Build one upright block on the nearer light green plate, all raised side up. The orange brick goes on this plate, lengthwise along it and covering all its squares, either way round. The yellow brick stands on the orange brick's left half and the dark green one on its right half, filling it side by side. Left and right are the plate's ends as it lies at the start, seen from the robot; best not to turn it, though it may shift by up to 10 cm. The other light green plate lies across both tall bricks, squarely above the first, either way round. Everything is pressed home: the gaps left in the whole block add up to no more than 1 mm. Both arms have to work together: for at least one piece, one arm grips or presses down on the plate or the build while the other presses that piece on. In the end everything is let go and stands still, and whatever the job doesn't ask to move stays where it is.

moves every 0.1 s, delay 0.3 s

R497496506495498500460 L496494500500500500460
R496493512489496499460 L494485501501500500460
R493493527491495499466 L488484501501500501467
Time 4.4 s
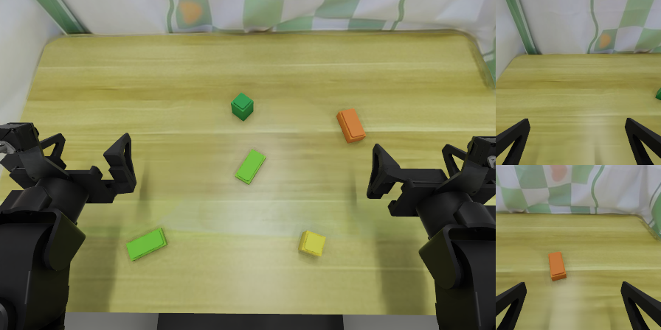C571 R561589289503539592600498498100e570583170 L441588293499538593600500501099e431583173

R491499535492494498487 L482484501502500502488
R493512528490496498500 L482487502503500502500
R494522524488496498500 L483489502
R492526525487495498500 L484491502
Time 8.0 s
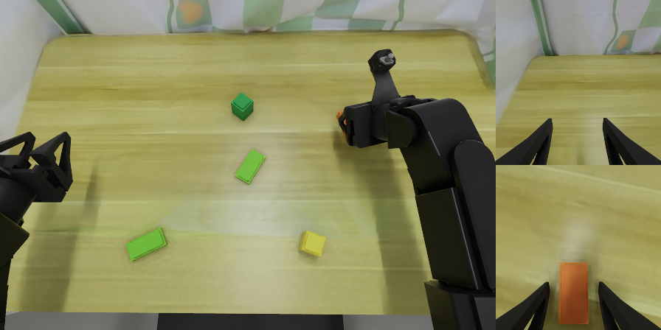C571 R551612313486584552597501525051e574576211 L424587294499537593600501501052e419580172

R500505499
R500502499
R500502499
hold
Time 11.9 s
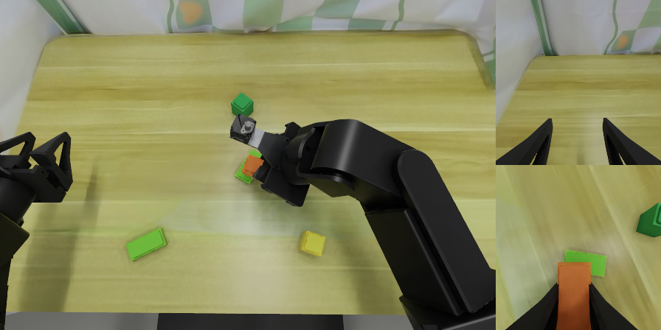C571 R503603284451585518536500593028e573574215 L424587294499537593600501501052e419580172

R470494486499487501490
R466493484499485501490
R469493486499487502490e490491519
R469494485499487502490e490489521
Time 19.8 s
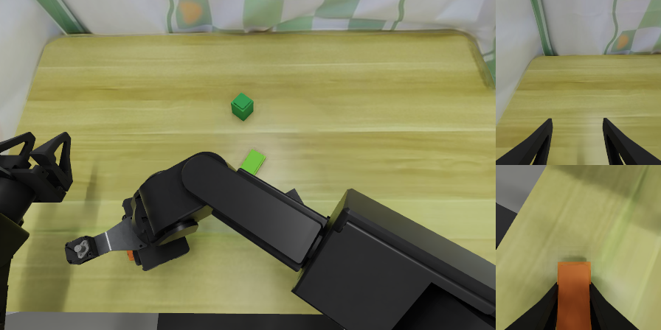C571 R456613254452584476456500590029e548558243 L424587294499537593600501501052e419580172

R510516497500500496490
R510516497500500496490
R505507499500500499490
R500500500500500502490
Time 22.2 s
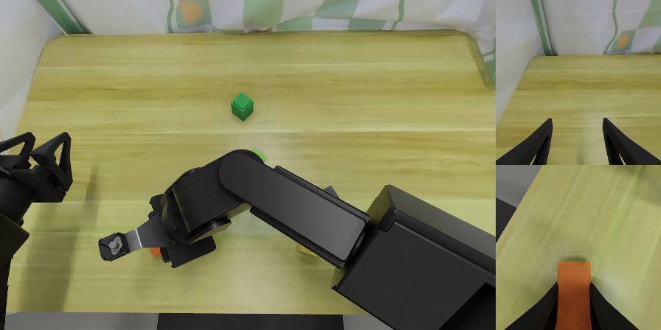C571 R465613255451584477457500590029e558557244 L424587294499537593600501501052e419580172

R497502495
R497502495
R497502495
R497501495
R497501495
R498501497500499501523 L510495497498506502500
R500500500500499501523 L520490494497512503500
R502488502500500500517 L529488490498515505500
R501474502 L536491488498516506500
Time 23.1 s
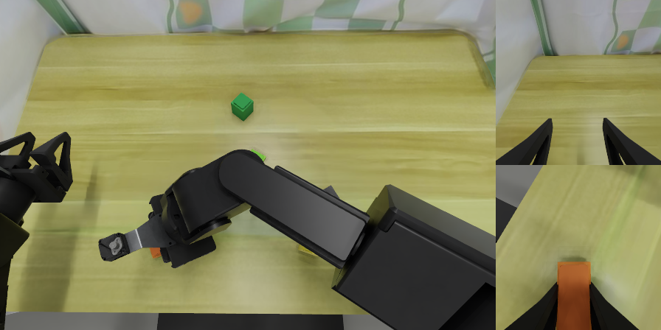C571 R465613255451584477457500590032e558557244 L424588293500538592600501499052e418580172

R495473501501499504500 L530497490498512503500
R496466509502502505500 L525497492499511503500
R502461515501507504500 L526498491498512504500
R506460519502508504500 L529498490498513504500
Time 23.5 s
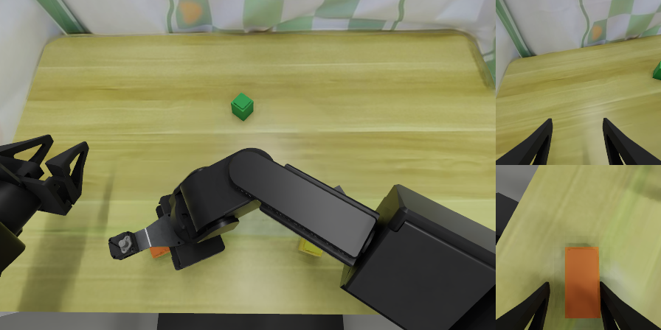C571 R469613255455586476458503591051e561557244 L434586290515543589598507480052e413578171

R509469524503509504500 L529498490498512503500
R509475526503510505500 L528499490498512503500
R512478529502511504500 L529498491498512503500
R507482520501507503500 L519496495499508502500
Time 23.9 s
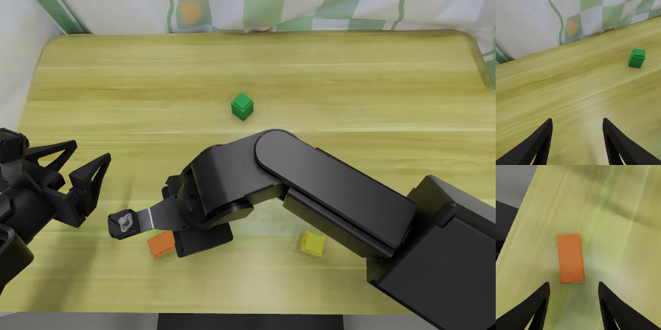C571 R474603261453586481468503595051e567555244 L443587286526547584593511465052e410576172

R506484522501507503500 L520495495500508502500
R507485525501509504500 L524495495500511503500
R514485532502512504500 L529495494500513503500
R511488525502508503500 L519494497500508502500
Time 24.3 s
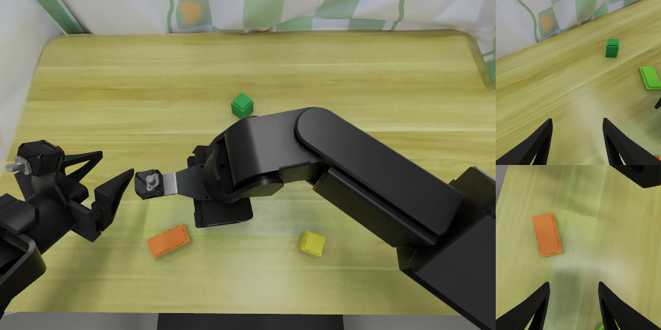C571 R480600270450586489481502598051e573553244 L452589282535552578587512453052e408575173

R509489524501508502500 L519495497500508502500
R508489528501510503500 L525496494499511502500
R513488533501512503500 L529496493499512503500
R511491525501509502500 L519495497500508502500
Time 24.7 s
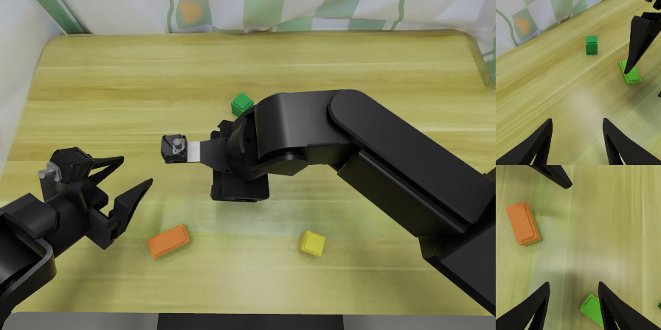C571 R487598279449586496494501600051e577552243 L460589280542556571580514441052e406574176

R509491524501508503500 L519496496500508502500
R508491528502510503500 L523498494499511503500
R514492535502512502500 L529498493499513503500
R510491525502508502500 L519497498500508502500
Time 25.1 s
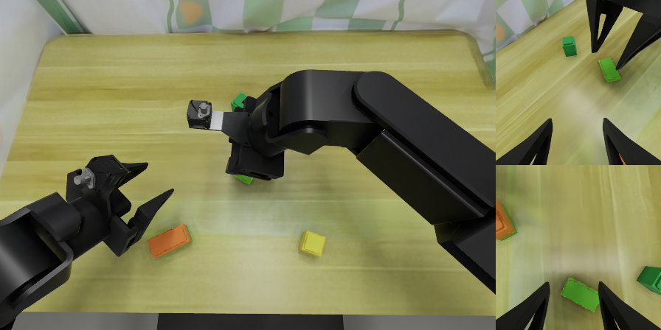C571 R493598289449586503508501600051e580550243 L468590277549560564571515431052e406574180

R511494525502509501500e499500500 L518498496499508502500
R511495529502511502500 L524501493498511503500
R512496533501513503500 L529502493498512503500
R512499532501514502500 L532503493497513503500
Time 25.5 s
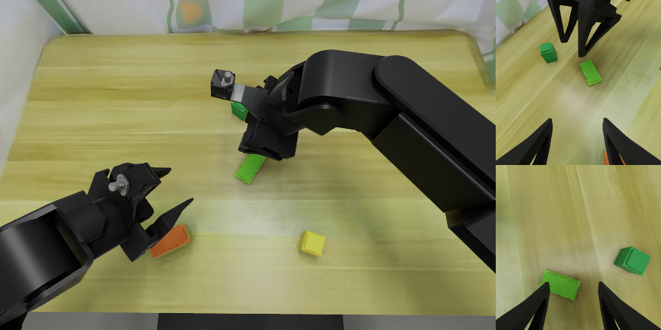C571 R500598299449586510521501598051e581549244 L476590274555563555560516422052e406574185

R512496535502516502500 L537504490496516504500
R504494524502510502500 L531501494498512502500
R501495519502510502500 L532500495498511501500
R500497521502514503500 L535505490497514503500
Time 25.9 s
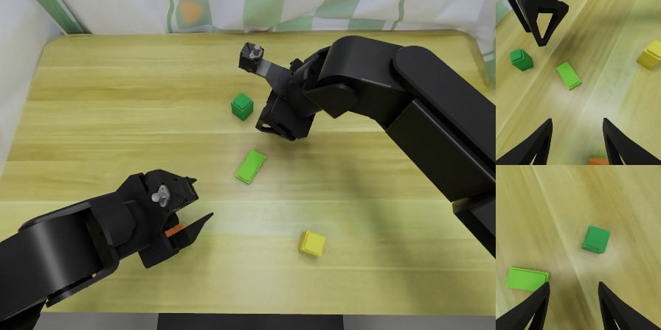C571 R508601310453586520541501591051e582549243 L485592269559569542544516412052e407574192

R495497514502510503500 L532502493498511501500
R488501505501506503500 L533500494497511501500
R483504501501506503500 L534505490496515504500
R482502500501504503500 L531502495498511502500
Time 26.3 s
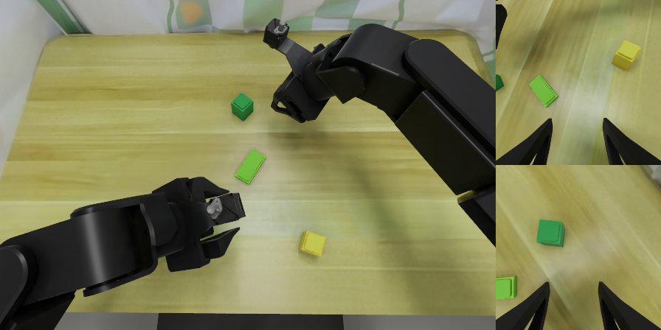C571 R516601319459586530558499581051e582549243 L496594266561573529528515405052e411574201

R481497499501500504500 L533501494498511501500
R483493500502499504500 L534506489497515504500
R484492501502499503500 L531504492497512503500
R484493500501498503500 L531500495498511501500
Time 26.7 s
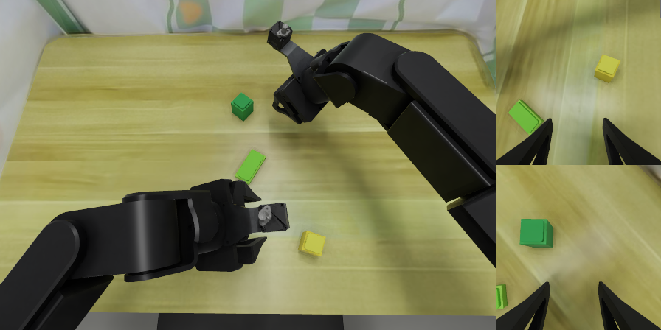C571 R517605320462586533565499576051e581551242 L505596262561577516511512401052e417574209

R483493500501498503500 L528505492497512503500
R486494500501499503500 L529506493497511503500
R492496500 L522499497499506501500
R498498500 L516501497498507501500
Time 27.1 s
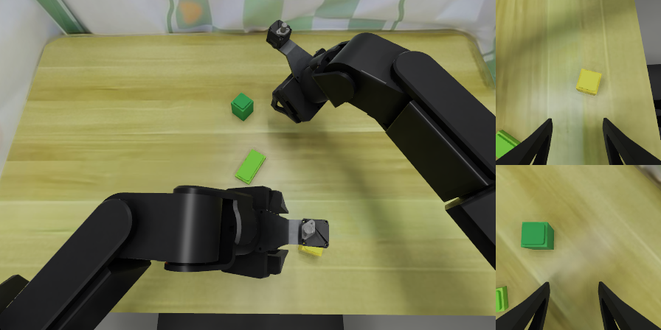C571 R515604321461586534565500576051e580551242 L515599258559581503494508400052e423573217

L515503495498509502500
L518502498498508502500
L519499497498507501500
L514501498499506502500
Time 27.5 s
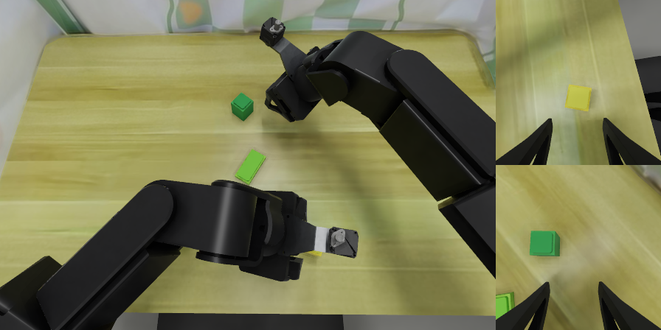C571 R513603321459585534564501576051e579552243 L520601256556583494483504402052e428572222

L510499499500504500500
L509500499500504500500
L509502498499506501500e507492514
L511503499499506501500e509491516
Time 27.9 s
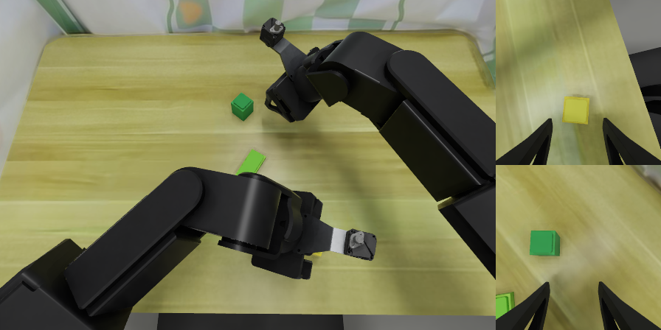C571 R513603321459585534564501576051e579552243 L524602255552584488475501403052e432570227

L509501501500505501500
L508500500
L507499499
L508497499
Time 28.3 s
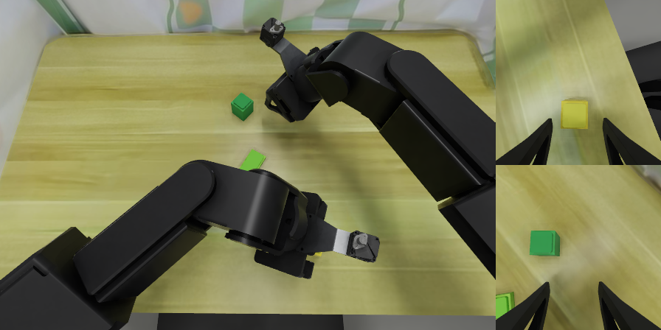C571 R513603321459585534564501576051e579552243 L525604254550585483469500405052e433568231

L508496499
L508496499
L507496499
L505497500
L502499501
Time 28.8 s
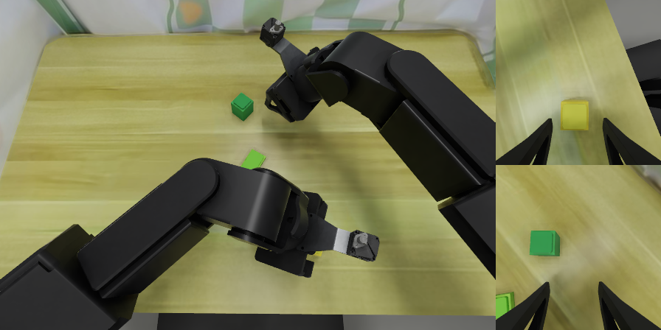C571 R513603321459585534564501576051e579552243 L525605254550585482468499405052e434568231

hold
hold
hold
hold
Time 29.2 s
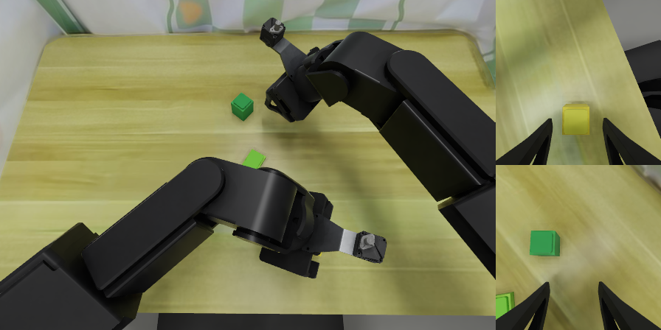C571 R513603321459585534564501576051e579552243 L527604254550585482467500406052e435568232

hold
R500497500 L501506501
R500494500 L501513502
R498493500 L500518501
R498493501 L498518500
R497494501 L498515499
R495494501 L499513497
R492494501 L500510496
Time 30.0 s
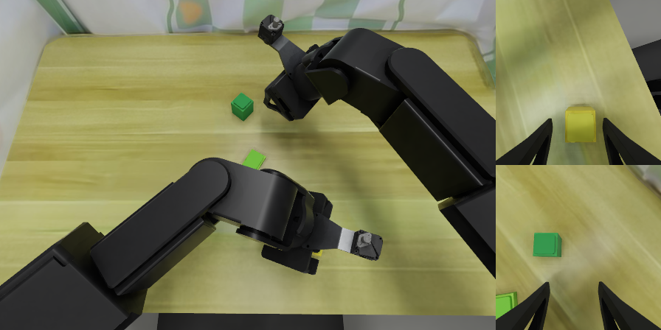C571 R513602321459585534564500577051e579552243 L528608255551585483467501406052e436568232

R491494501 L500508495
R492495501 L499506495
R493495501 L499504496
R493496501 L499504495
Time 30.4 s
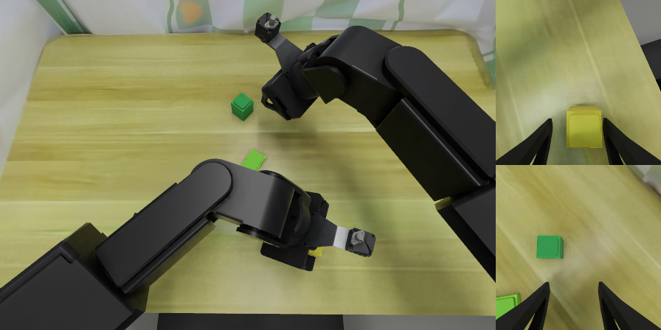C571 R511601320459585534564500577051e578552243 L528611256550585483467501406052e436568232

R492496501 L499504496
R492496501 L499504496499500500466
R493496502 L499503497499500500466
R493497502 L499501498500500500480
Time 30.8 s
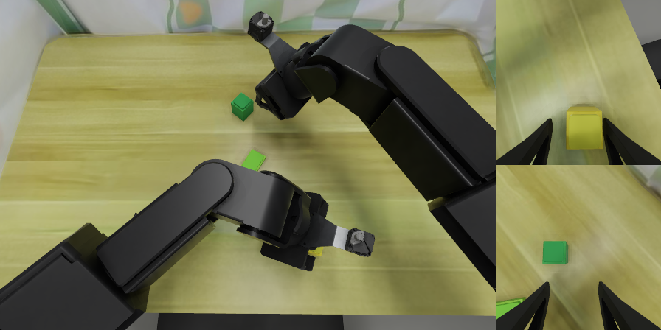C571 R508600320459585534565501576051e577552243 L527611256550585483467501406052e437568232

R493497503 L499501499500500500488
R494497503 L491492498500495500488
R494497503 L483483497500489501488
R496498503 L472480495500489499490
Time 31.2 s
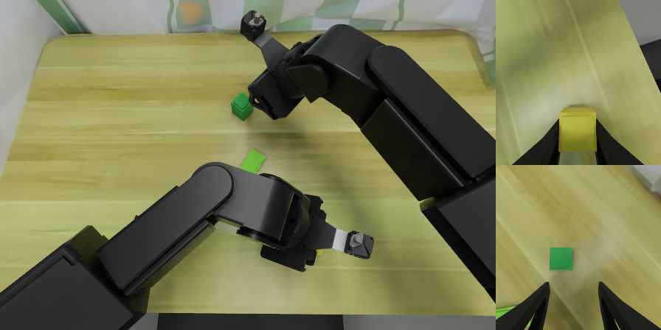C571 R505600320458584534564502576051e575553243 L527612255551584482467500406031e436569230

R496499503 L463479498502490498490
R497499503 L460479501502490499490
R499500503 L474484499502494499490
R499500503 L476486499502494499490
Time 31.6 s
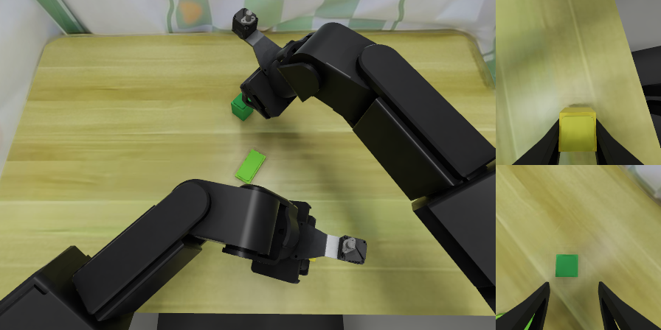C571 R503599320457584534564502577051e574553244 L521608252551585487479498402031e431571225

R499500503 L470484499502492498490
R497500503 L460484497502491499490
R498500502 L466489499501493501490e465488489
R498500502 L471486499502493499490e468487491
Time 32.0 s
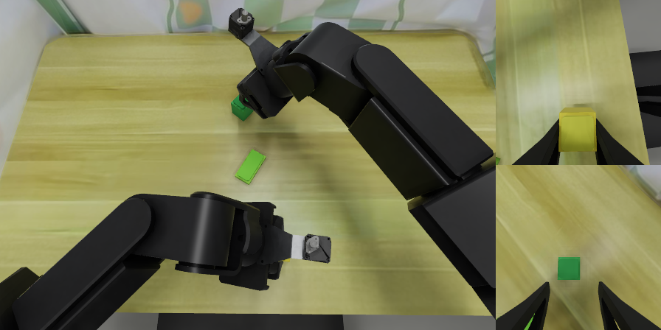C571 R501599320457584534564502577051e573553244 L511603252552585493489498401031e420571218

R499501502 L469484498503493499490
R497501502 L461484496502492500490
R498501502 L470489496501494500490
R498501503 L471487497502494500490
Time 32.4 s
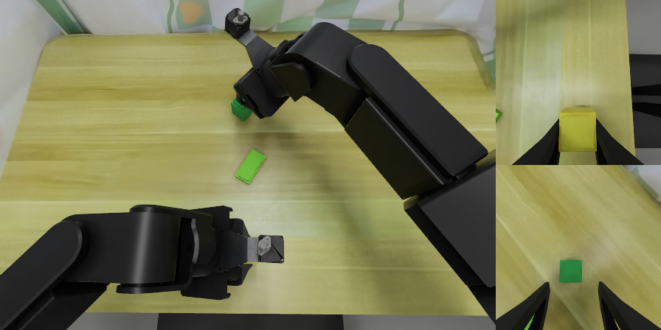C571 R500599320457584534564502577051e572553245 L499600251553585499501499400031e408569212

R499501503 L468485498502491499490e469482483
R498501503 L459486496501490500490e463477478
R498500503 L466490497501495502490
R498500503 L473488498502494500490
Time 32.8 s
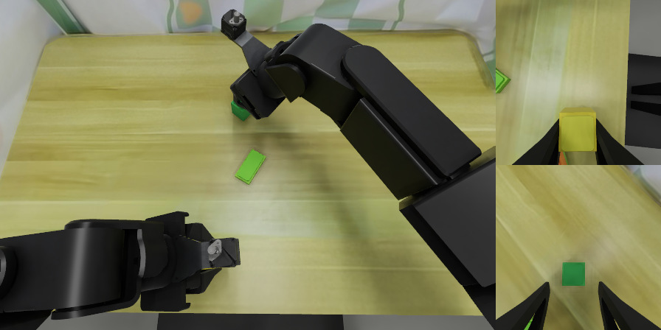C571 R499599320457584534564502577051e571553245 L488597250553585505512499401031e399565205

R498501503 L472486497502492498490
R498501503 L459488494501491501490
R499501502 L468492498501494502490
R499501503 L475490500502493500490
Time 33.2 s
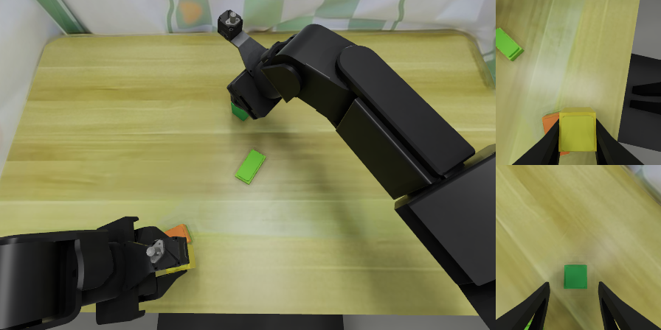C571 R498600320457584534564502577051e570553245 L476594249552585511523499403031e389559198

R498502503 L478490500502491499490
R498502503 L472493496501492501490
R498501502 L479493499501495501490
R500501503 L491498503501497500490
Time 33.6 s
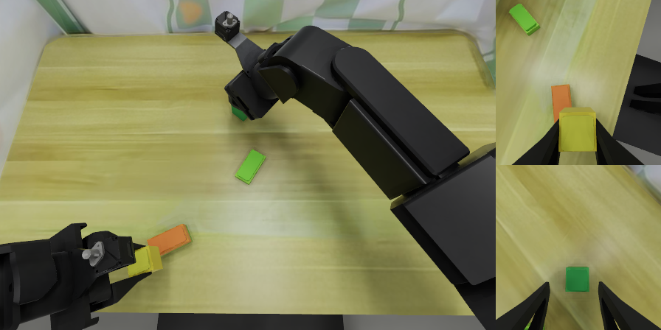C571 R497600320457584534564502577051e569553245 L464592248550585517535499406031e381553190

R500502503 L499503506
R499502503 L499507506501498500490
R499502503 L499508506
R500501503 L501504503
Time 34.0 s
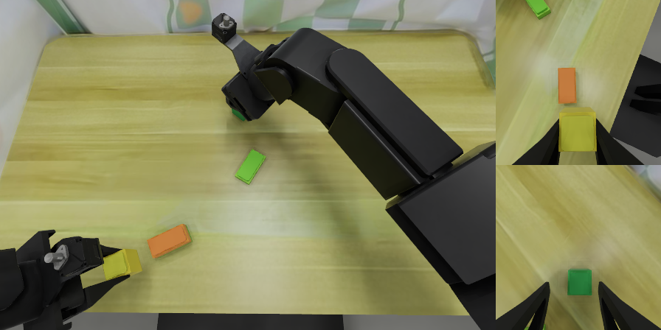C571 R496601320457584534564502577051e568553245 L458592247548585521541499409031e378549185

R502502503 L501504504
R502503503 L502506504
R502504503 L504506504
R501504502 L505505505
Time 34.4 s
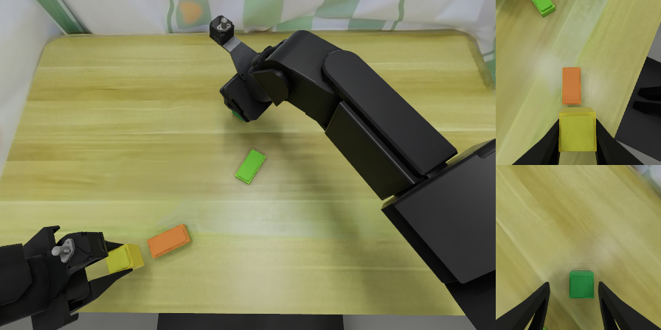C571 R495602320457584534564502577051e567553246 L458594249548585522543500409031e378550185

R501503502 L503503504
R501501502 L501500504
R502501502 L500497504
R502501502 L500497504
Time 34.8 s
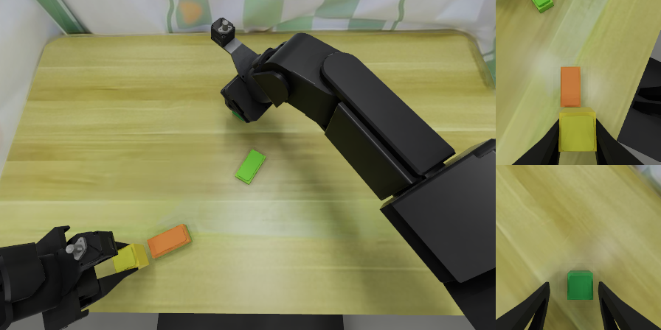C571 R495603320457584534565502576051e567553246 L458597249548585521543499410031e380552185

R502501502 L500497504
R501500502 L500497504
R500499502 L500497504
L500498503
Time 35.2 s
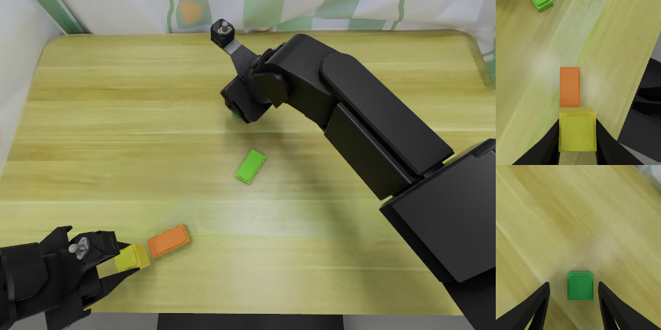C571 R495603320458584534564502576051e567553246 L459598249548585521543499410031e380552185

hold
hold
hold
R502503501 L504505504
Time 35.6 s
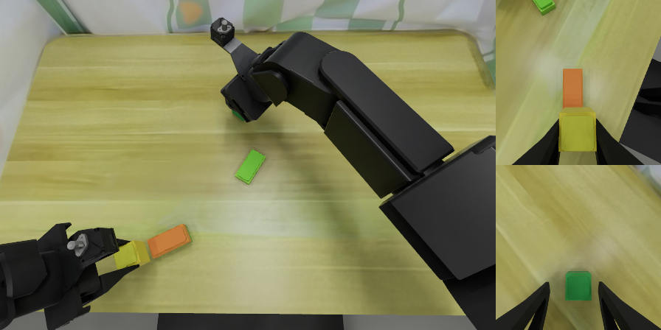C571 R495603321458584534564501576051e567552246 L459597250548585522543500410031e380552185

R505507502 L508510507
R505510502 L511513509
R504510501 L512514508
R502509500 L507512506
R499508500 L505509504
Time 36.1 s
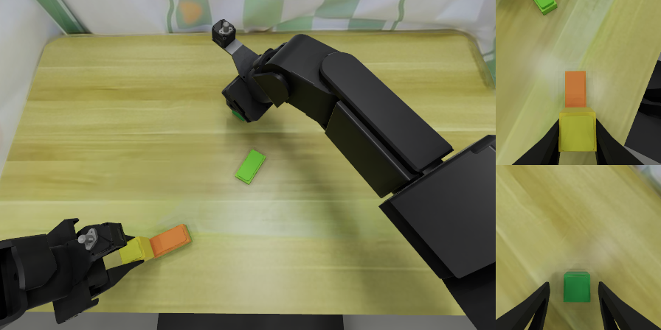C571 R496605321458584534564501577051e566552246 L460599252548585522543500410031e381554187

R499508499 L503506502
R500508499 L502504502
R501507499 L502502501
R501507499
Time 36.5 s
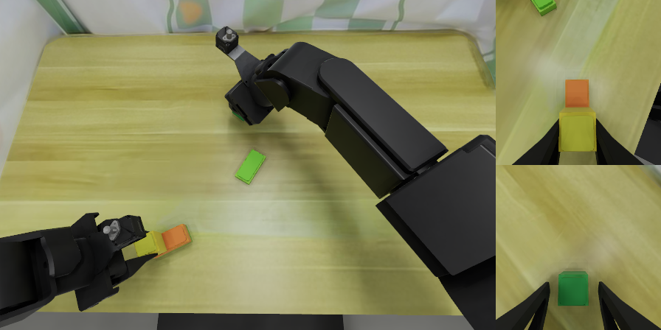C571 R496608322458584534565501576051e566552246 L463603254548585522543500410031e385557189

R500506499
R500506499
R500506499 L501501500
R501505499 L501502500
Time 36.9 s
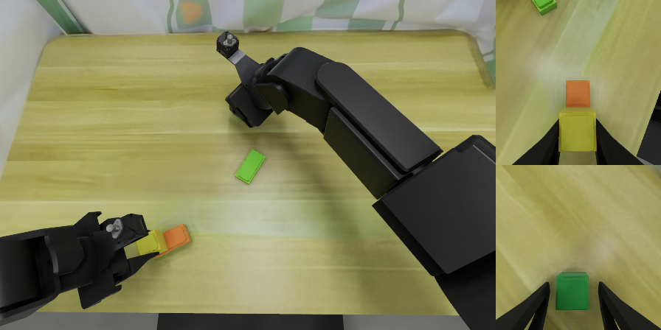C571 R496610322458584534565501576051e565552247 L463604254548585522543500410031e385557189

R500504499 L500503499
R500503499 L499504497
R500503499 L497505496498499501490
R500503499 L496506495497499502490
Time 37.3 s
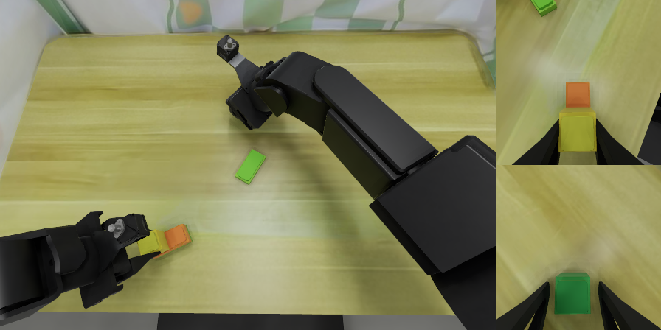C571 R496612322458584534565501576051e564552247 L463604254548585522543500410031e385558189

R500502499 L497505495
L497505496
L498504496
L498504496
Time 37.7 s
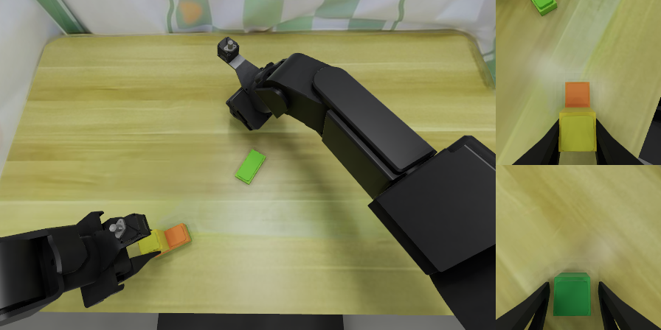C571 R496612322459584534565501576051e564552247 L463604254547585523543500410031e385558189

L498504496
L498504496
L498503496
L498502497
L498502497
R500501499500501500467 L497505496
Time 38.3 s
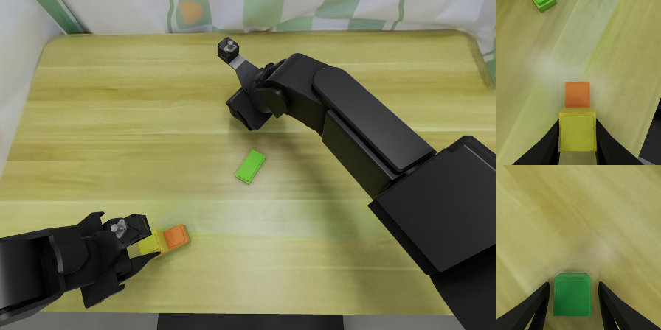C571 R496612322459584534565501576051e564552247 L463605254547586522543500410031e385558189

R500500500500501500467 L495507494498500502490
R499500499500500500480 L494508494498500502490
R500501499500500500488 L495510494497500502490
R500501500500500500488 L494513493497499503490
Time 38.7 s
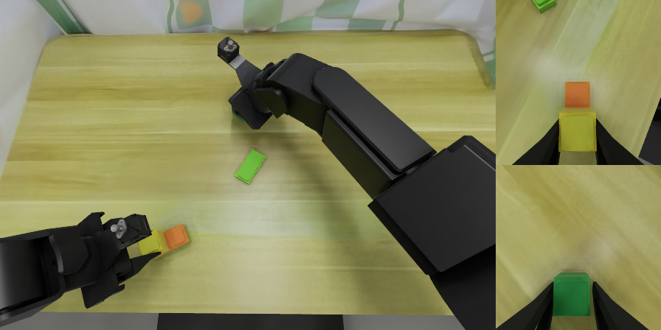C571 R497612322459584534565501576035e564552247 L463605254547585522543500410031e385558189

R500501500500500500488 L493515492496499503490
L493516491496500503490
L492516491496500503490
L492516492496499503490
L493516492496499503490
L493515492496499503490
L492515492496499503490
L492516491496500503490
L492516491496500503490
L492515492496499503490
L496508496498499501522
L500500500501500499522
L498487499501500499517
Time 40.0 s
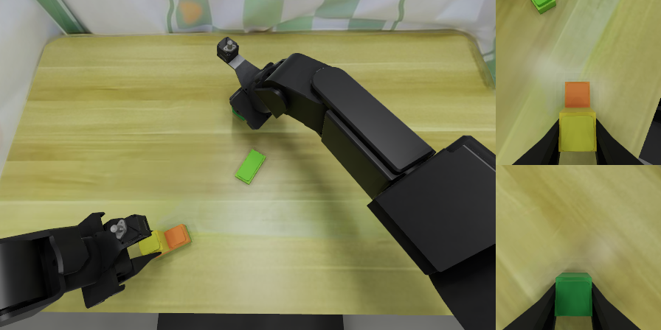C571 R496612322459584535565501576031e564552247 L463605254548585522543500410031e385558189

L497471501
R499492494500495500490 L495459503503500499500
R496485489500490500490 L490455507504499500500
R498483491501490500490 L492459509505499500500
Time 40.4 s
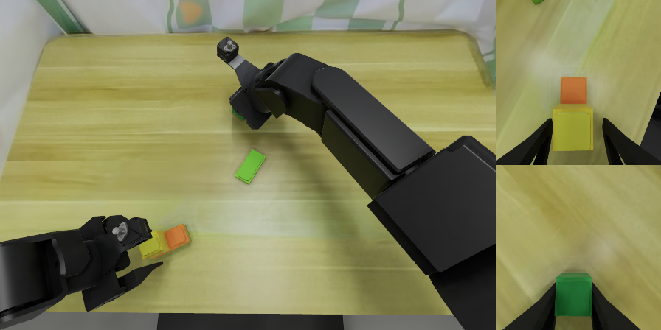C571 R496612322459584535565501576031e564552247 L463605252547586520543497410052e385558188

R503484489501491500490 L495471523506497499500
R504485484500489500490 L496483535505494499500
R500483481501488500490 L496488542504492499500
R498486479501488500490 L498494544503491498500
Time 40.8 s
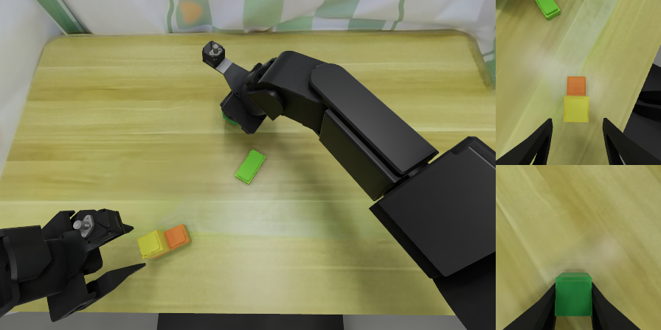C571 R492609316455585528554501584031e565552247 L460594253547586521545497411052e382554189

R496487477500487501490 L499498542502491498500
R498490477500488500490 L497500542502491498500
R499490478500489500490 L497501542502491499500
R498490476500488500490 L497503542502491499500
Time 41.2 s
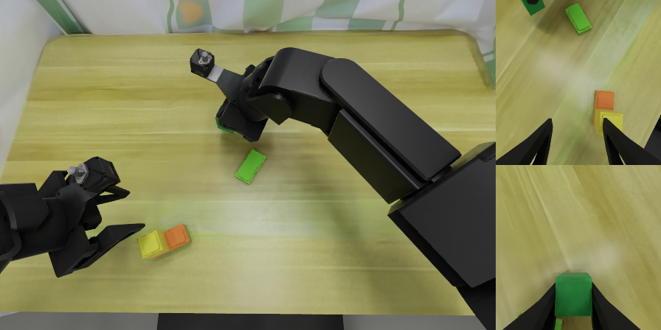C571 R489603308450584520538500593031e569552246 L459592267545585528554499416052e385556196

R498491477501488500490 L499502542502491498500
R498491475500487500490 L499504541502491499500
R497491473500486500490 L499505541502491499500
R498492478500488499490 L500504535501492499500
